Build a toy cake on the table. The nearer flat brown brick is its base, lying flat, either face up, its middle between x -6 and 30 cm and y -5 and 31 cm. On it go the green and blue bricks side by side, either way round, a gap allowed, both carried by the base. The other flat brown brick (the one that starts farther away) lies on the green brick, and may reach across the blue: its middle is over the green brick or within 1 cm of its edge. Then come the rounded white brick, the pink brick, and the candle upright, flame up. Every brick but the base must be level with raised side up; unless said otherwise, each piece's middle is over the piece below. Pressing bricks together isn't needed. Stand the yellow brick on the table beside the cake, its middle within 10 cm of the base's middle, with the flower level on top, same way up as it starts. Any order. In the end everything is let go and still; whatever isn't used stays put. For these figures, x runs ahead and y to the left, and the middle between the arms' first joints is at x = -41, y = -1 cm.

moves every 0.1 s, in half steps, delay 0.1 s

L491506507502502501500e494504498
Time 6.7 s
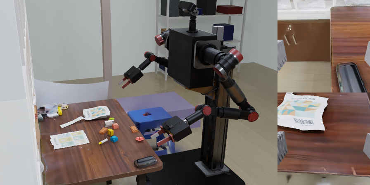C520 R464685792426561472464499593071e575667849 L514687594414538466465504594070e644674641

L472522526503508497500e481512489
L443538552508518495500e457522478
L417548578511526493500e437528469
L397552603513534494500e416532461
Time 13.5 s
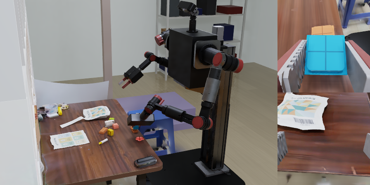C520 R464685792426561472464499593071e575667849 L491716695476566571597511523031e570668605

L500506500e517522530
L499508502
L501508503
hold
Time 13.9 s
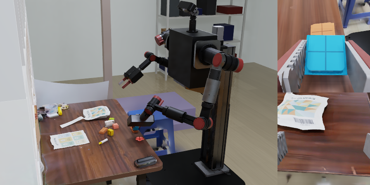C520 R464685792426561472464499593071e575667849 L491718695476566571597511523031e572670608

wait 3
L499500502
L499502504502502501490
L496502505
L494498504e501506515
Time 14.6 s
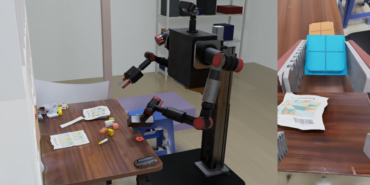C520 R464685792426561472464499593071e575667849 L491719696476566572597511522031e572671609

L492498504e500506517
L495498502
L497500503
L497502503
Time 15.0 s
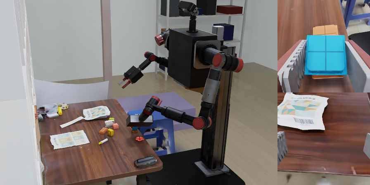C520 R464685792426561472464499593071e575667849 L490718697476565572597511522031e571671611

L499500504496500499490
L501500504494500500490
L499502504492500499490
L499502502492500499490e498506518
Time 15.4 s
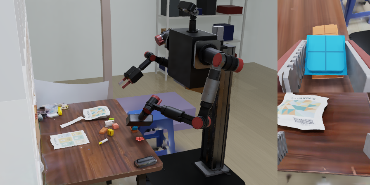C520 R464685792426561472464499593071e575667849 L490718697476567570597512522031e571671612

L499502502492500499490e499506521
L499502502494498498490
L497504501495498496490
L496506499496496494490
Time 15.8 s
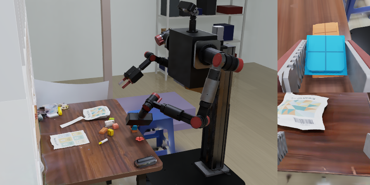C520 R464685792426561472464499593071e575667849 L489719698476572566597511523031e569671615

L496502499
L498502499499500496490
L498502499501500492490
L498500499501500492490e491498514
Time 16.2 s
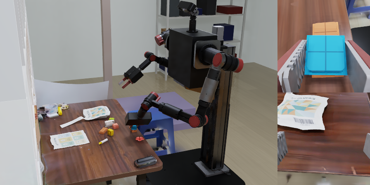C520 R464685792426561472464499593071e575667849 L488719698479573565597507524031e567671617

L498502499501500492490e491500514
L497502501500500494490
L500502500500500494490
hold
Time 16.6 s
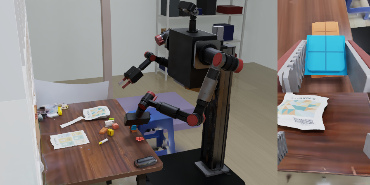C520 R464685792426561472464499593071e575667849 L488719698482573566597502524031e565670618

hold
hold
hold
L500494500
L500486500
